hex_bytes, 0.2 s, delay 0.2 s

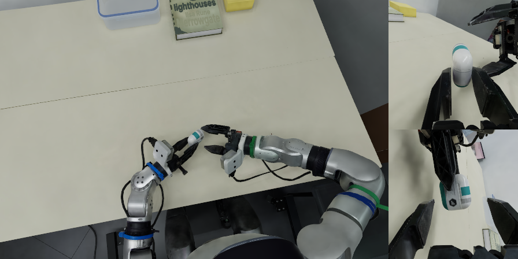R 38 665 157, -91 34 24, -16 -82 55, 66. L -2 684 150, 73 13 67, 67 -29 -68, 21. Camera 762, 1 96 27, 100 -1 0

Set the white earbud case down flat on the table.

7FC8047F87F98127E53048018037FE7F7811801FFF
